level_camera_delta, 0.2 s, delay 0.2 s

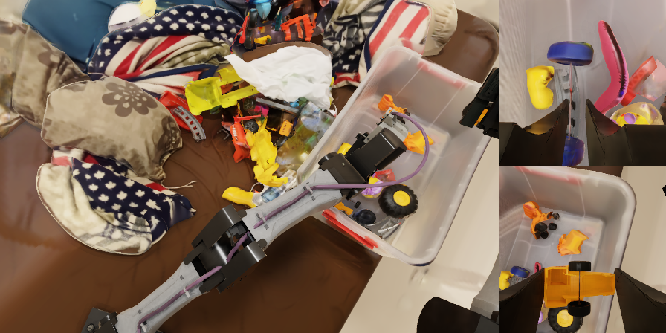R 438 511 324, 29 59 75, 93 1 -37, 67. L 265 726 328, 45 65 61, 77 8 -64, 17. Camera 770, -1 92 40, 100 1 0

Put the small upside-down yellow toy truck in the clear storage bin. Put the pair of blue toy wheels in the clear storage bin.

R499503501499501500460 L501492501500499498501
